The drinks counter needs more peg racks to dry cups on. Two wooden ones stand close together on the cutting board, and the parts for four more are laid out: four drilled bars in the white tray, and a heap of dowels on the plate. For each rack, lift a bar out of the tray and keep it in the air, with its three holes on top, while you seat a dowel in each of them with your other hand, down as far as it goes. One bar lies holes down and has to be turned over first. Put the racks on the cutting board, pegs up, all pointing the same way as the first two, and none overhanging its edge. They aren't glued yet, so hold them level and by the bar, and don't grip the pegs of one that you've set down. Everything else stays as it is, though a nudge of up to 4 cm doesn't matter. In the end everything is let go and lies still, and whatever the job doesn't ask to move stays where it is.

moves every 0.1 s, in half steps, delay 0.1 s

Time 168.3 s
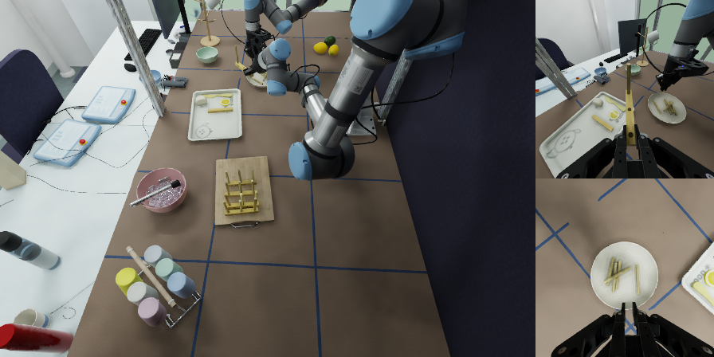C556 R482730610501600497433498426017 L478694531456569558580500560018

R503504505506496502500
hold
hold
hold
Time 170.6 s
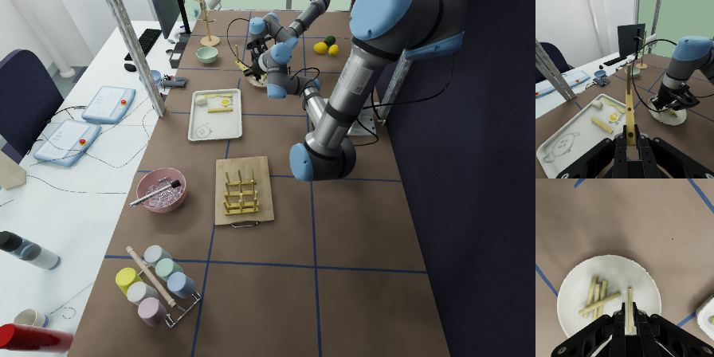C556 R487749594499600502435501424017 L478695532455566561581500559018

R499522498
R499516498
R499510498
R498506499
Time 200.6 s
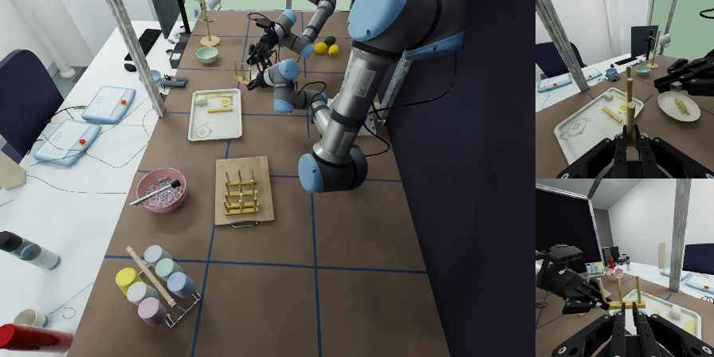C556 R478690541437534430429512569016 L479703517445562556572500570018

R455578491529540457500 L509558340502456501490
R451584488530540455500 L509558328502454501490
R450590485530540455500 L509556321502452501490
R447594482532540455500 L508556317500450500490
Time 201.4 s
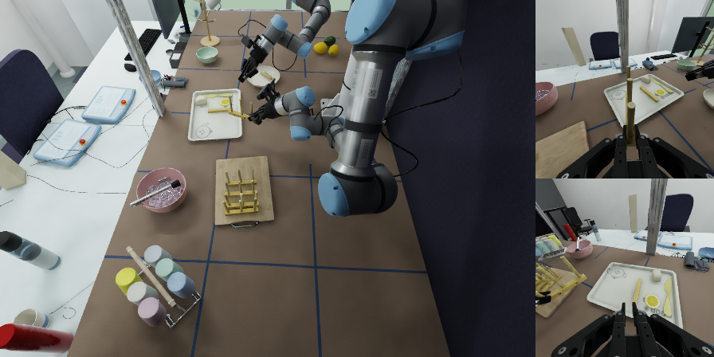C556 R466712537440572465461512591016 L480718476428562531540500592018

R453588482526536462500 L503558318499450502490
R459576484524532467500 L502558330499452502490
R463568485521528471500 L502558338502456501490
R469558487518522474500 L501558354502460501490
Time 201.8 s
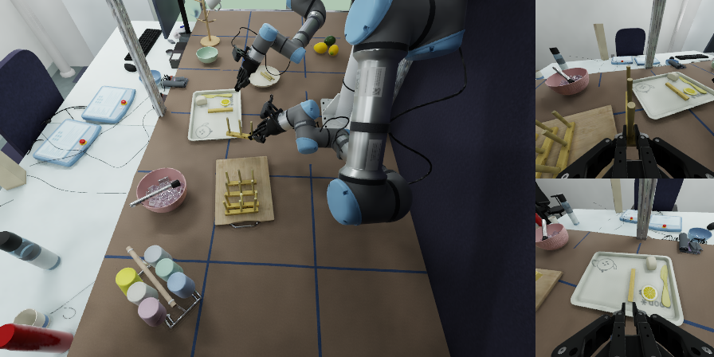C556 R460723534448584482476506597016 L481725454423562515519500598018

R474548490515520477500 L501558367502464501490
R479538492511516482500 L501560384500468500490
R483528495510512488500 L499560396500472500490
R488518497507508492500 L500562415500476500490
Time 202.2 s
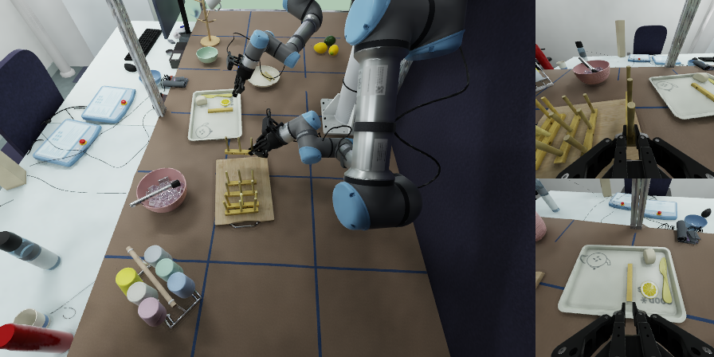C556 R457729533455589492485502599016 L481731438421562503504499600018

R492510500504504495500 L500562429500480500490
R496506501 L499564446498486499490
R498502501 L499566460498490499490
L500562473498494499490
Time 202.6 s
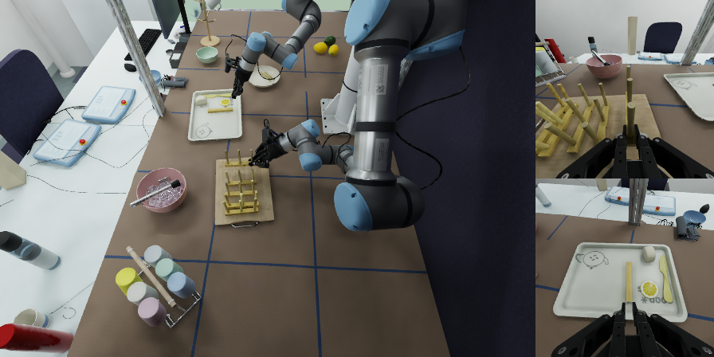C556 R456731532458590495487500599016 L480739429421562496495500600018

L500558485
L502548494
L501540498
L502530501
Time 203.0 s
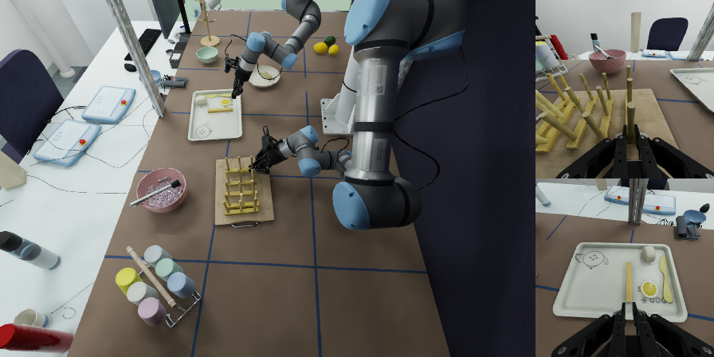C556 R456731532458591495488500599016 L480745426422562494493500600018

L502524501
L502516501
L502510501
L500506500
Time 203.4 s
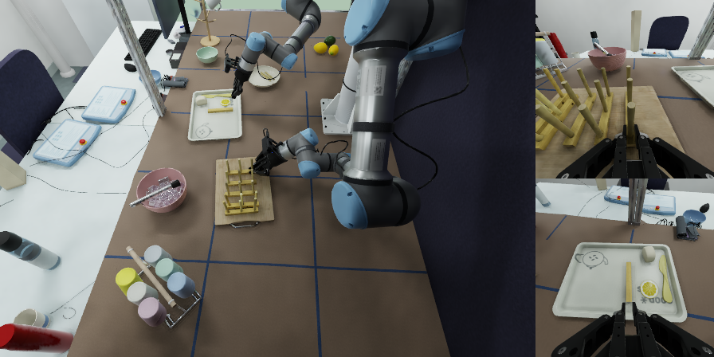C556 R456731532458591495488500599016 L480748426422562494493500600018

hold
hold
L500504500
hold
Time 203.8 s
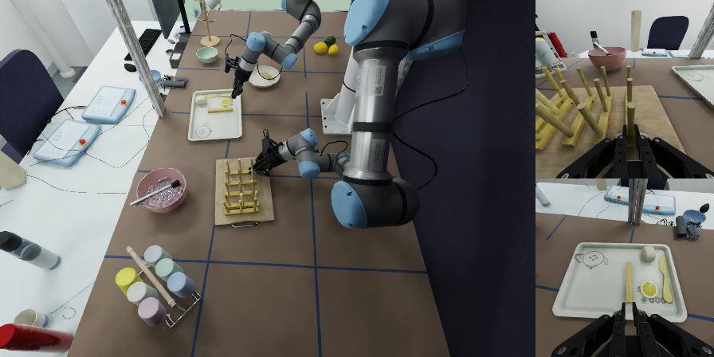C556 R456731532458591495488500599016 L480749426422562494493500600018

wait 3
L502502499
L502502499
L502502499
L502502499
R500502500500500500516 L502502499500500500514
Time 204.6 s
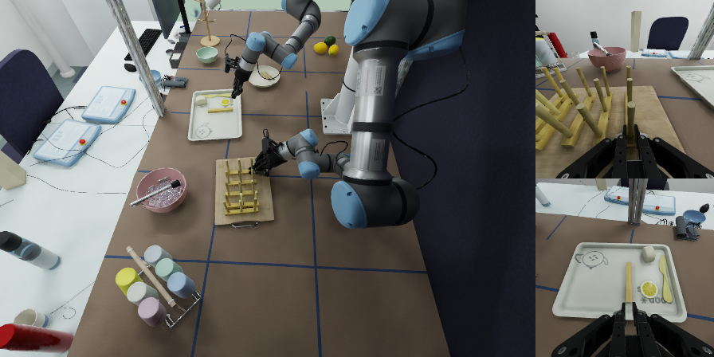C556 R456731532458591495488500599016 L480749426421561495493500600018

R500502500500500500516 L502502499500500500514
R500502500500500500516 L502502499500500500514
R500502500500500500516 L502502499500500500514
L502502499500500500514
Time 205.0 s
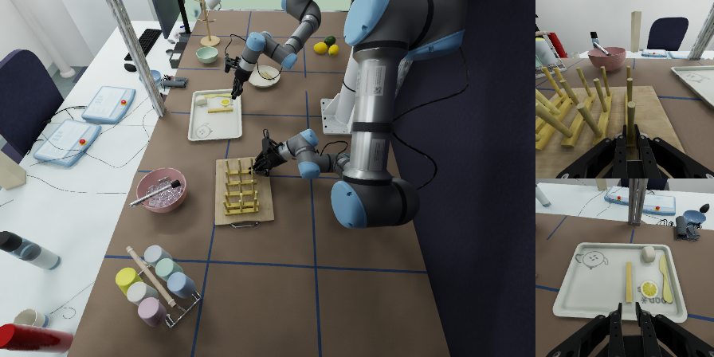C556 R456731532458591495488500599031 L480749426421561495493500600025

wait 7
L506496502
L510492503
L528478504
L544466505
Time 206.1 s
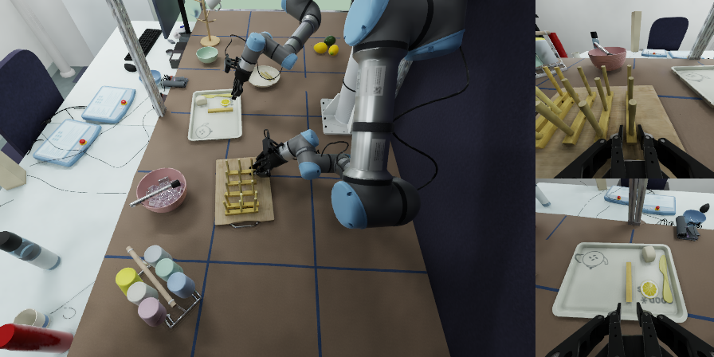C556 R456731532458591495488500599033 L481749426421561495493500600032

L554446530
L556432556
L539420603
L521416642502500499500
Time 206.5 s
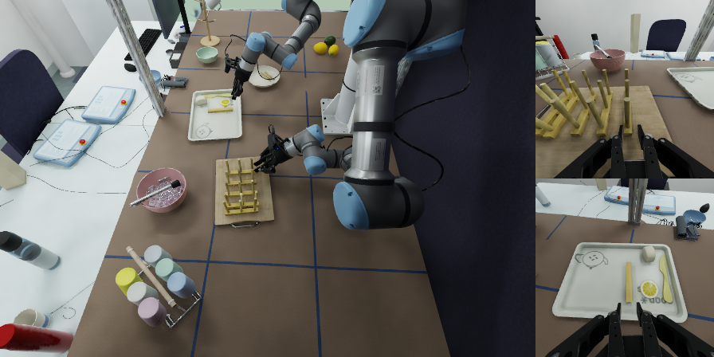C556 R456731532458591495488500599033 L487743429421561494493500600032

R487506500 L502404663521506494500
R477514500 L491396672538512490500
R455528497 L484390662556518485500
R435536495500502500500 L477384650572522483500
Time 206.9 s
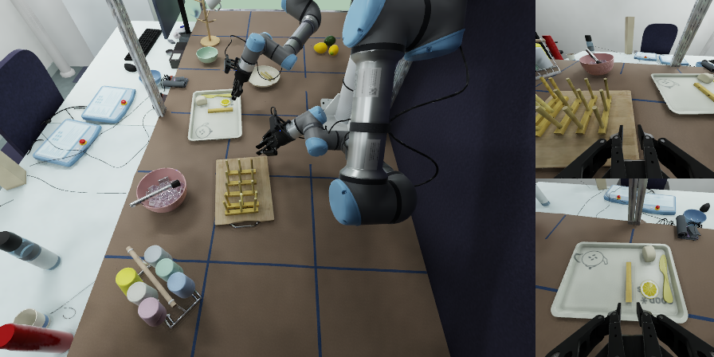C556 R455732532458591495488500599033 L488733447423563500495493600032

R416548494 L476382639580526482500
R402556492 L474378632585528481500
R402562492 L475378628589528480500
R406564493500502500500 L476378624589528480500
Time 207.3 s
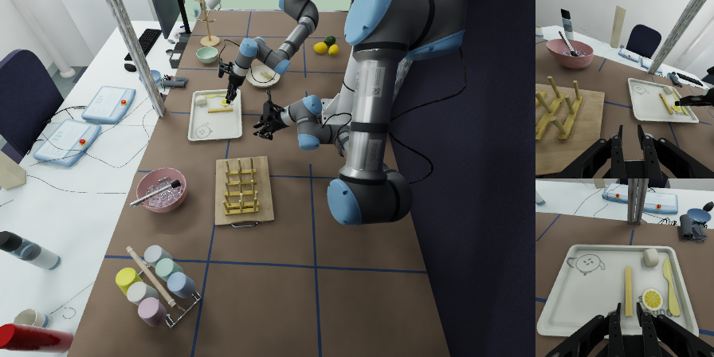C556 R446738532458591495488500599033 L485720464429565528502462593032

R426560495 L477378622589528480500
R443554496 L477378622589530480500
R459544496 L475378620589530480500
R470538497 L475378620589530480500
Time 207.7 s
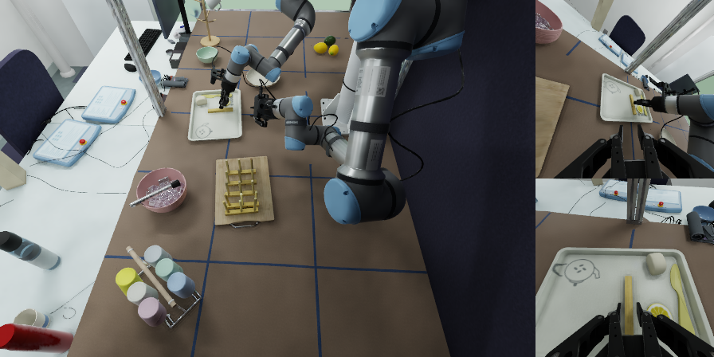C556 R437746531458591496489500599033 L483705480439554558507430571032

R478530498 L476378618589530480500
R482526499 L476378618587528480500
R484520497 L477384608583528481500
R486516498 L478392602576526483500
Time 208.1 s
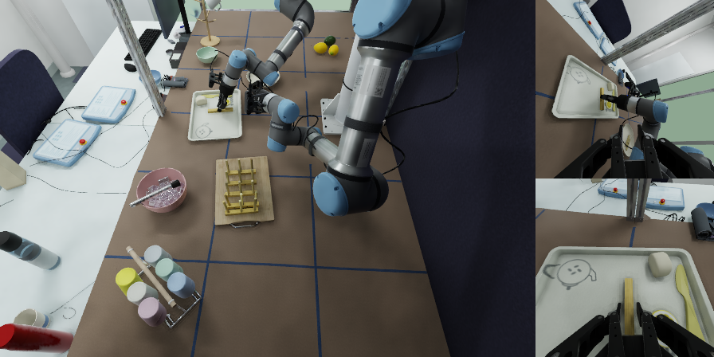C556 R434750531458591496489500599033 L480691494451532581507408540032

R490510499 L481406586567522484500
R492506500 L485420573556518487500
R494502498 L488438555543514490500
R496498499 L491454539531510493500
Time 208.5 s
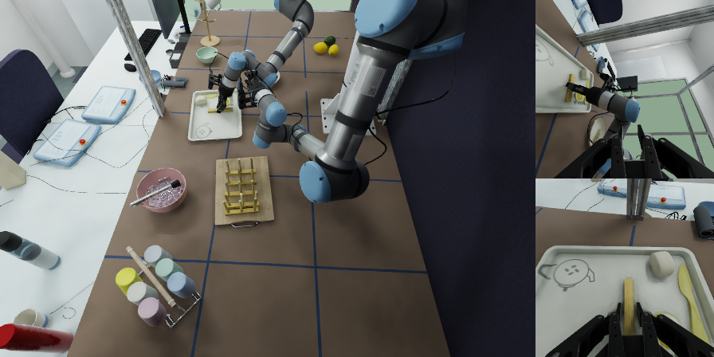C556 R433752531458591496489500599033 L477680505461509591502401511032

R496498499 L493470525520506495500
R496496499 L494482515511504497500
R496496499 L496490507506502500500
R496498499 L497494503
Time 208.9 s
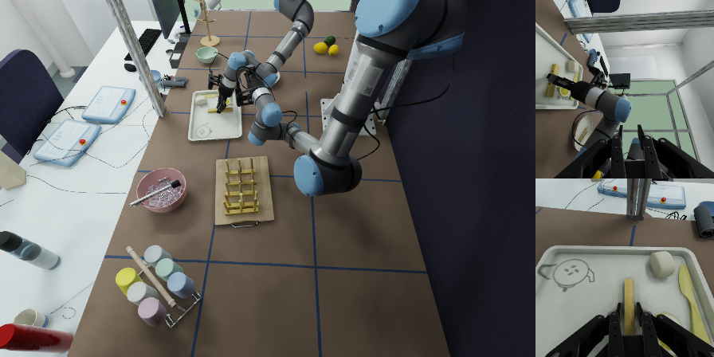C556 R433752531458591496489500599033 L477676509464501593500400501032

L498496501
hold
hold
hold
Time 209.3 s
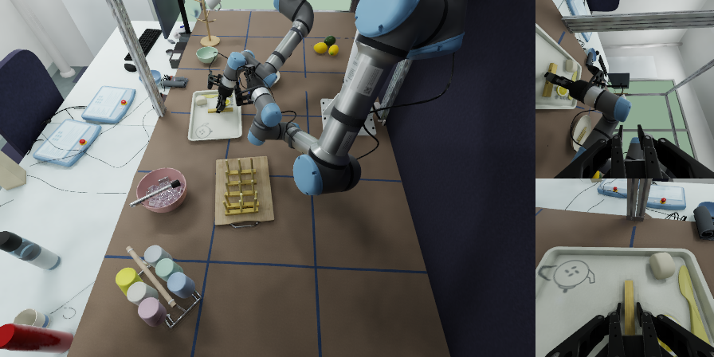C556 R433752531458591496489500599033 L477675509464500593500400500032

hold
hold
R502500501500500500468
R502500501500500500468
R502500501500500500468
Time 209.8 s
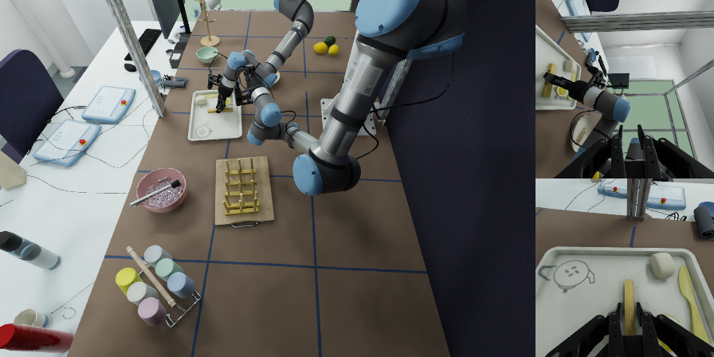C556 R433752531458591496489500599033 L476675509464500593500400500032

hold
R501500502500500500482
R501502502500500500483
R501502502500500500483
hold
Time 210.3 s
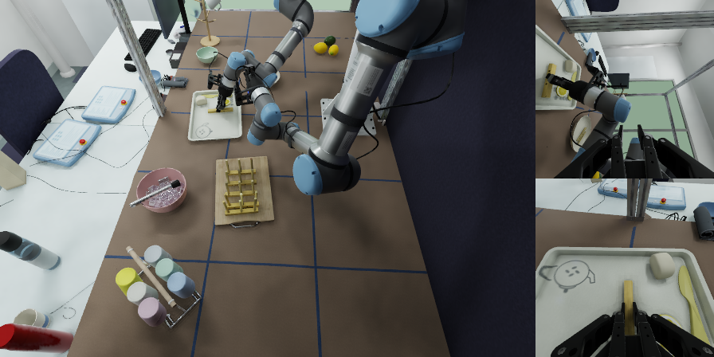C556 R433751531458591495489500599017 L476675509464500593500400500032

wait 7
R501498498
hold
R500490500
R500482500
R500458500
R500436500
R503402503491504502490
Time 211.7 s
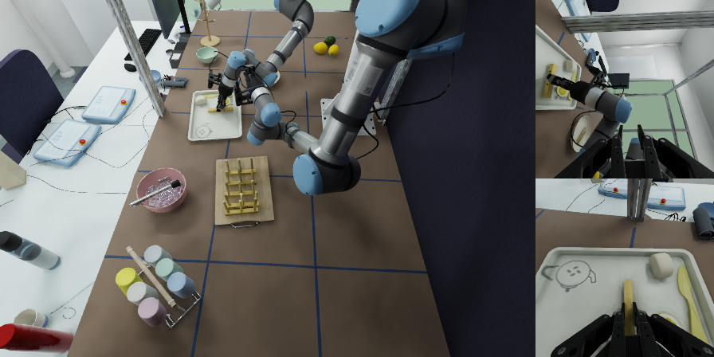C556 R433750530458591495489500599017 L476675509464500593500400500032

R507376506484506504490
R522360511462512508490
R533352514445516511490
R545356517430520513490
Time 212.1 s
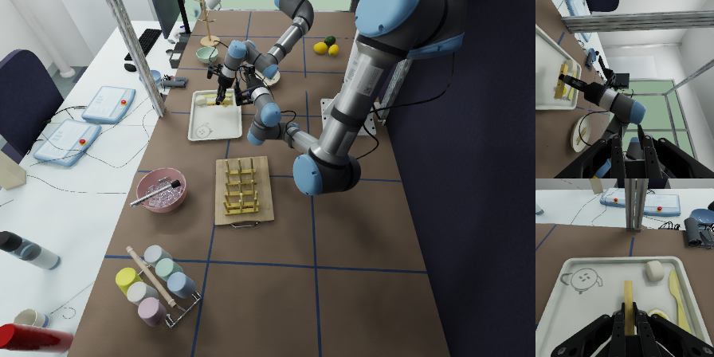C556 R434737531457590490491507599017 L476675509464500593500400500032

R553362518419522514490
R557368519414524515490
R559370519410524515490
R560372522410524515490
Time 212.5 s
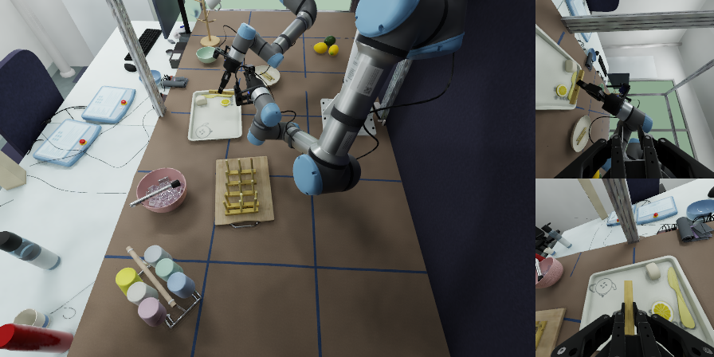C556 R440721532450580467499537593017 L476675509464500593500400500032

R560372522409524517490
R562374522410524515490
R563376520408524515490
R562376522408524515490
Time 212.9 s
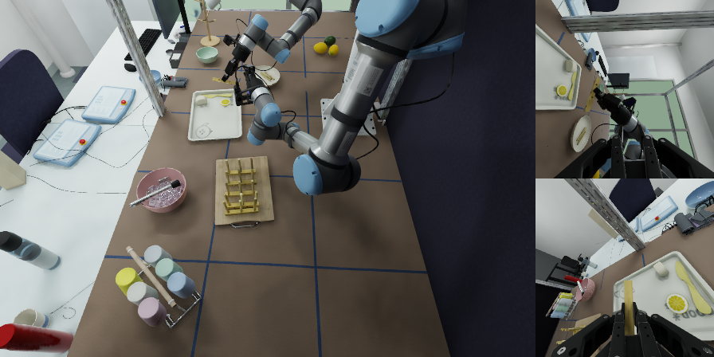C556 R447706535440560447504569573017 L476675509464500593500400500032

R562376522408524515490
R562376524408524515490
R562374524408526515490
R553384520414524515490
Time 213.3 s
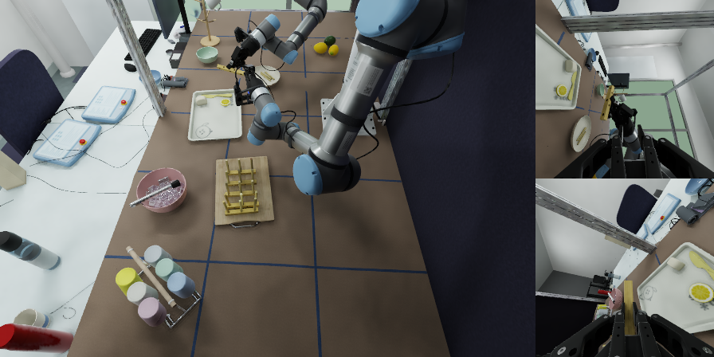C556 R454692537431533436505591541017 L476675509464500593500400500032

R545394517421522512490
R518418501438516511490
R495440488456512508490
R483462480472508504490
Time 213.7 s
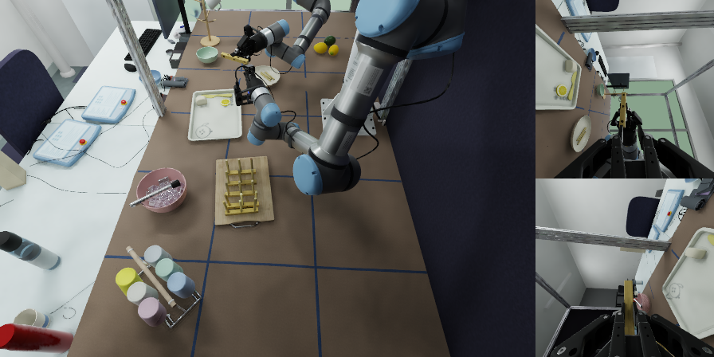C556 R460679539424507436502600510017 L476675509464500593500400500032

R477476479484504504490
R482488484491502502490
R488492490
R491494495
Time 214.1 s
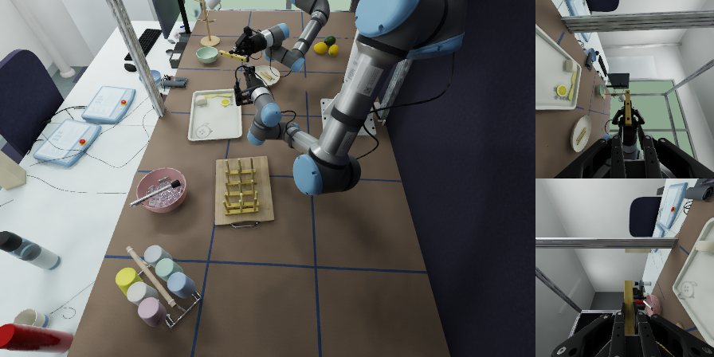C556 R458676536422501437500600501017 L476675509464500593500400500032

R494494498
R496496499
R496496499
R496496501
R498496501
hold
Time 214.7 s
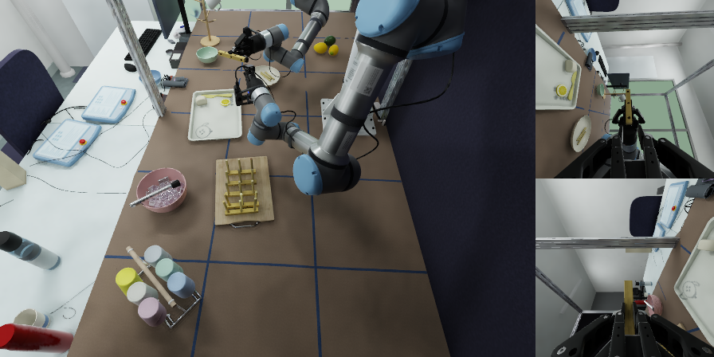C556 R457675536422500437500600500017 L476675509464500593500400500032

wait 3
L495500511
L491500522
L483502543
L477502558502500499500
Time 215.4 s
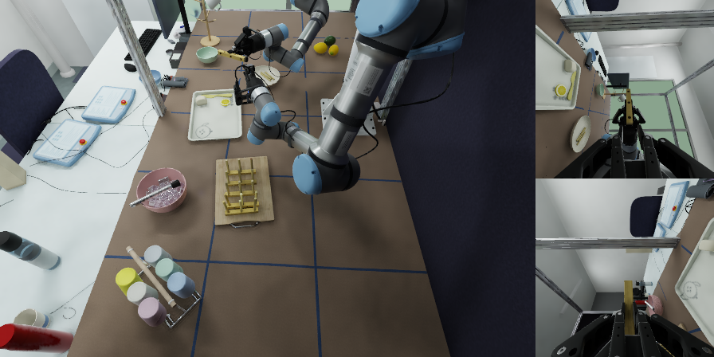C556 R457675536422500437500600500017 L476675511464500593500400500032

L472502573
L470502581
L471500579
L472500575
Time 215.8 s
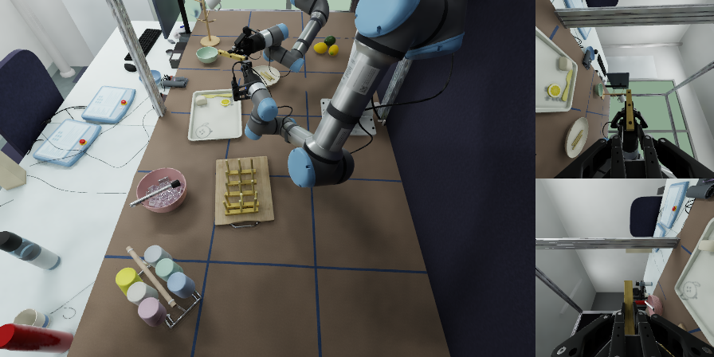C556 R457675536422500437500600500017 L473675518464499593500400499032

L478500560
L482502547
L488502534
L491502524
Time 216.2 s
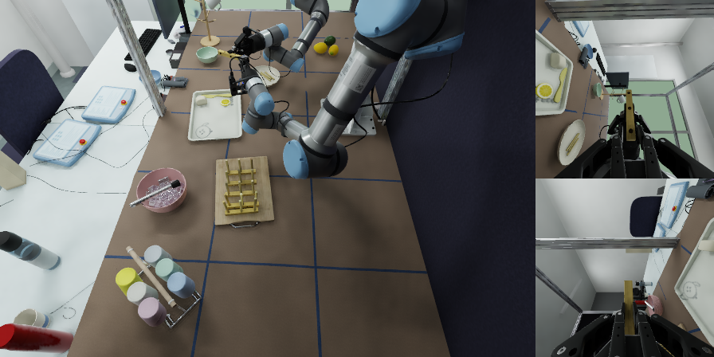C556 R457675536422500437500600500017 L470675526464499593500400499032

L495502515
L497500510
L498500506
hold
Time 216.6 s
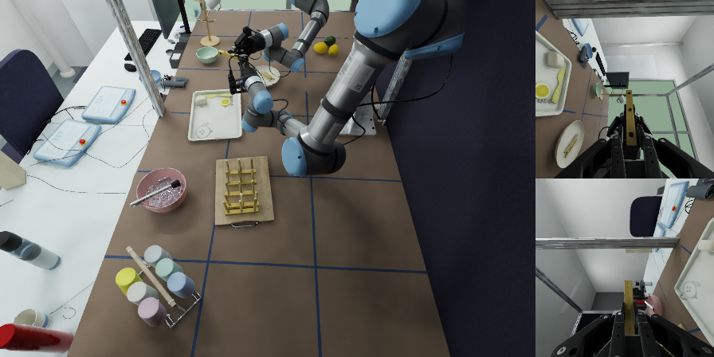C556 R457675536422500437500600500017 L469675528464499593500400499032

hold
hold
hold
L500502500500502500468
L500502500500502500468
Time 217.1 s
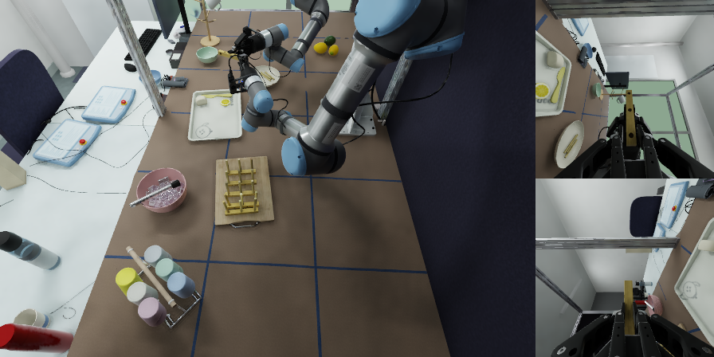C556 R457675536422500437500600500017 L469675529464499593500400499032

L500500500500502500468
hold
L499498498500500500476
L499500498500498500482
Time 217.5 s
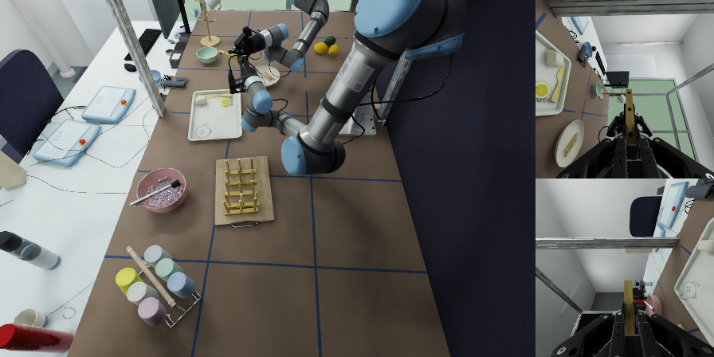C556 R457675536422500437500600500017 L469675529465499594500400499018

L499500498500498500482
L499500498500498500482
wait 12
R500500500500500500514
R500500500500500500508
R500500500500500500508
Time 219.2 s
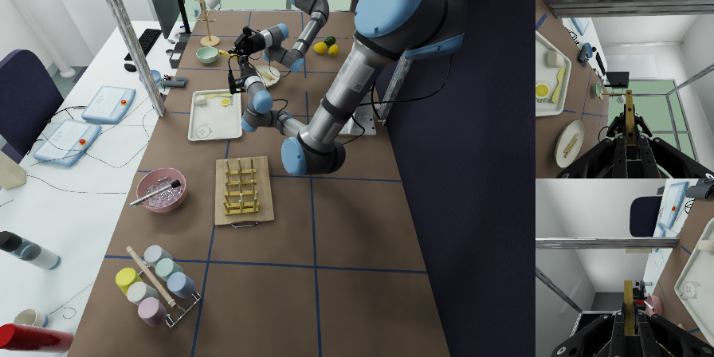C556 R457675536422500437500600500017 L469675529465499594500400499018

R500500500500500500508
hold
hold
hold
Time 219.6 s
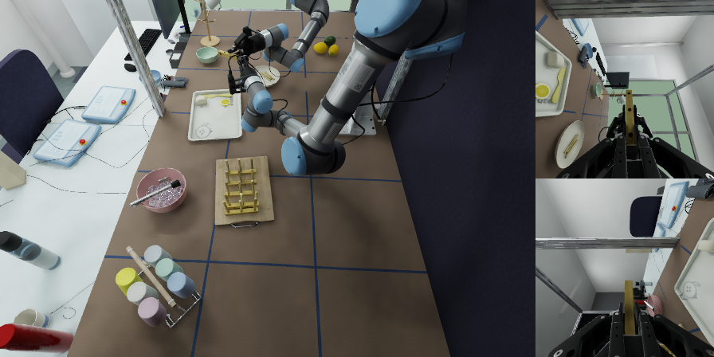C556 R457675536422500437500600500025 L469675528464499593500400499018

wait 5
R507500504
R514500510
R532500526
R549502539
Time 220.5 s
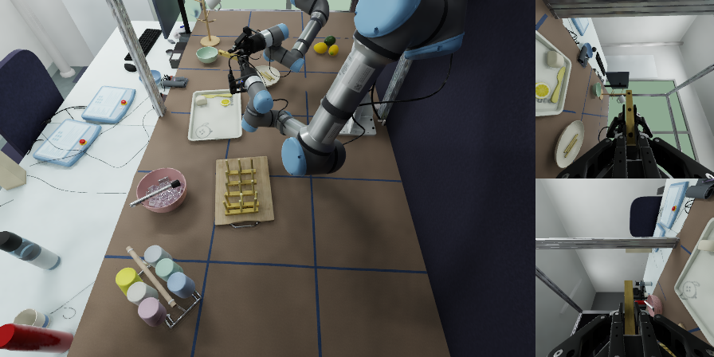C556 R457675536422500437500600500025 L469675529464499593500400499018

R560510557510490507500
R567518572519478514500
R559532576531462524500
R548542577541450531500
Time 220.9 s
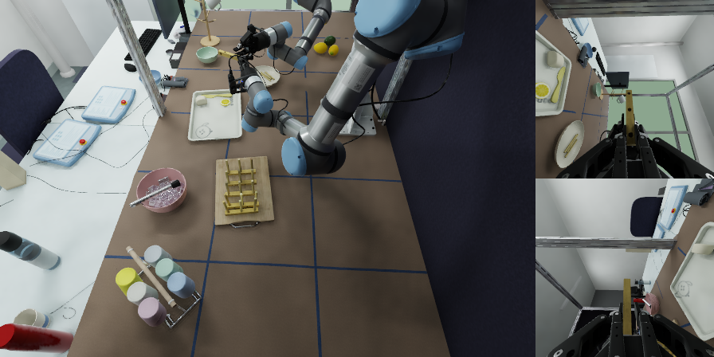C556 R464676542425500434498600503025 L469675529464499593500400499018

R538548578548440537500 L500502500498502501490
R531556578551436540500 L500502500495502503490
R527560579553432540500 L502506501491504508490
R526562581555432541500 L502506501486504511490
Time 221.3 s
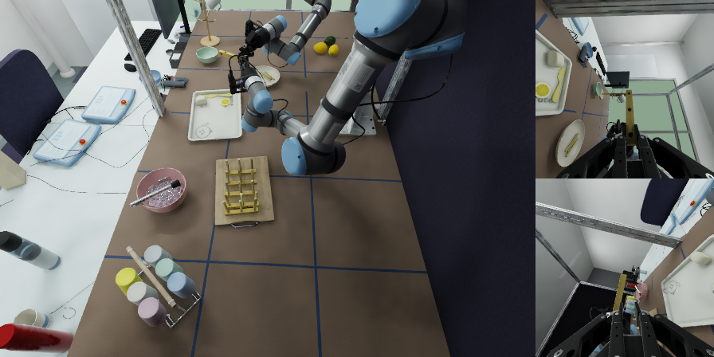C556 R469682550442505419481596519025 L469675529465500594500400499018

R524562580555432541500 L504508501480506517490
R524562580554432543500 L506512502475506522490
R524562580554430543500 L508516502467510528490
R524562580554430543500 L510520503461510532490
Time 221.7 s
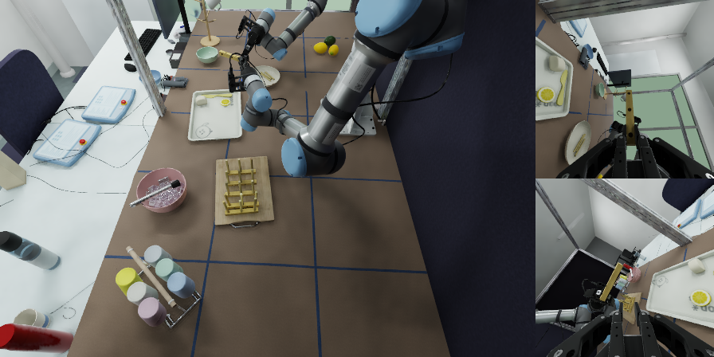C556 R472689559465517408458585531025 L470677529467505594506400507018

R524562582554430543500 L512522503456512537490
R522560581555430541500 L513524504453514540490
R522560581555430541500 L514526502450516542490
R521560583555432541500 L514526502450516544490
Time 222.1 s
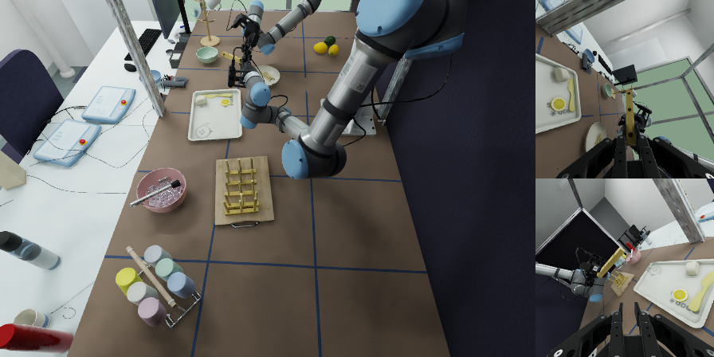C556 R475697569488534407434568533025 L471680530470517594521405524018

R521560583555430541500 L514526502448516543490
R521560583555430541500 L514526502448516543490
R518552572548438537500 L514526502448516543490
R517542561541446531500 L514526502448516543490
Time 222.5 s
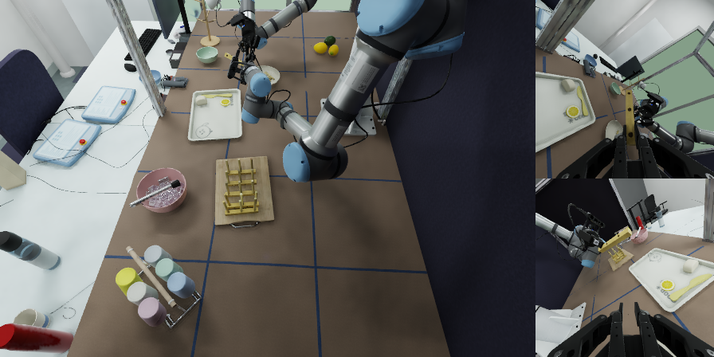C556 R477705578506555417416547525025 L473683530472532591540418541018

R515536555534454527500 L514528502447516545490
R513532548531460524500 L514528502447516545490
R512530545529464521500 L518530503447516545490
R512528545527464521500 L516528503447516545490
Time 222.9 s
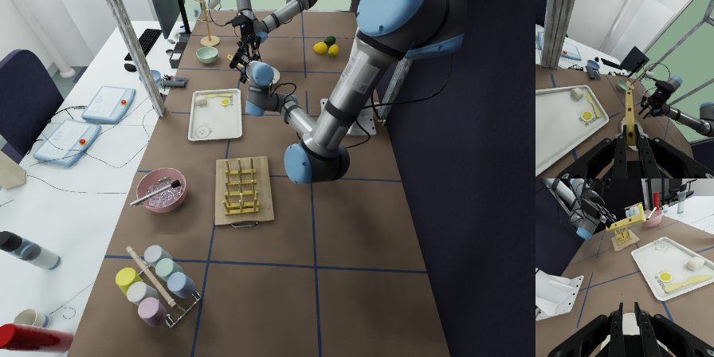C556 R479710585514569429407533513025 L474686530470546584556438554018

R512528545527466521500 L516528503448516543490
R512528545527464521500 L516528503446516542490
R513536554534456525500 L516526503448516541490
R515544563541448531500 L514524502451516540490
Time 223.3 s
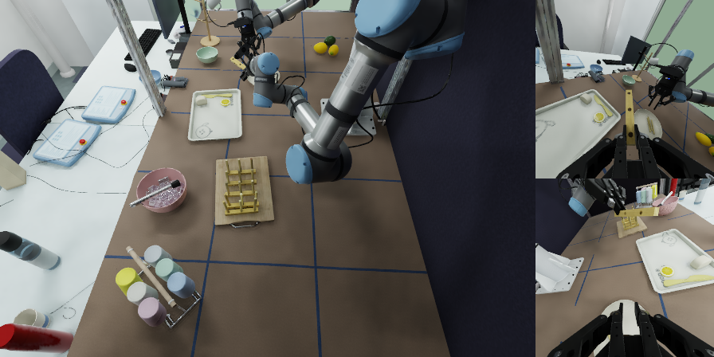C556 R480713590517578440403524503025 L476690531466558574569462561018

R518552572548440535500 L513520504456514537490
R523558580552434536500 L512518503461512534490
R523560584553432539500 L512514503467510528490
R523560586555430539500 L510512503472508523490
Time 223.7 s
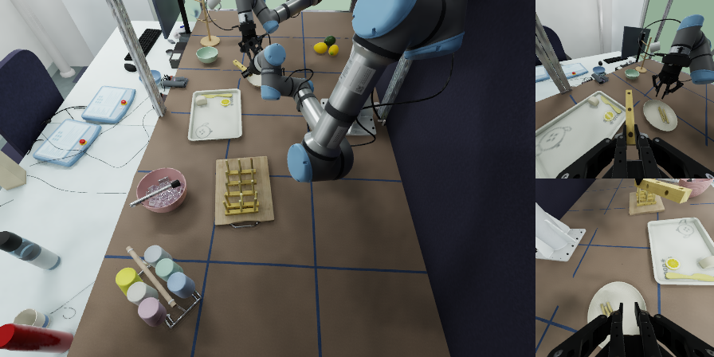C556 R481719597517590459402511483025 L477693531460565564577486562018

R522556581554434537500 L507508504480506517490
R519552577550438536500 L505504504486504513490
R516542565543448529500 L503502503491504508490
R513536554536454525500 L503500503494502505490
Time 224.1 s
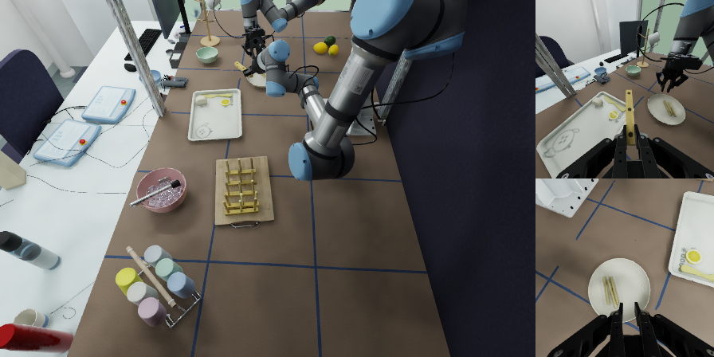C556 R484726607509598484409502459025 L478694531457568559579498561018

R509526540528466519500
R506520529521474514500 L503498503
R505512520512484510500
R503508511507490506500
